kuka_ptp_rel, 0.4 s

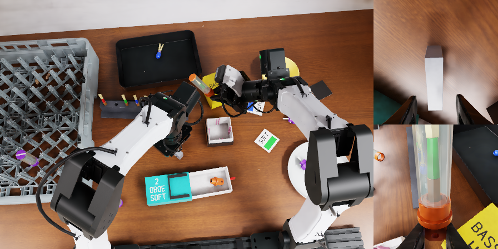R joints 4 107 69 -22 -51 -55, 408 -92 127, 26 79 -55, 95 -30 3, 19. L joints -35 111 80 -59 -1 -81, 290 40 67, 1 0 -100, 71 -70 0, 34. Camera 21 11 915, 36 -2 -93, -8 -100 -1

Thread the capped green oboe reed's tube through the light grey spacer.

R: GRIP(15.0)
L: PTP_REL {A1 0.11, A2 0.76, A3 -1.76, A4 2.53, A5 0.07, A6 0.14}
L: GRIP(33.9)
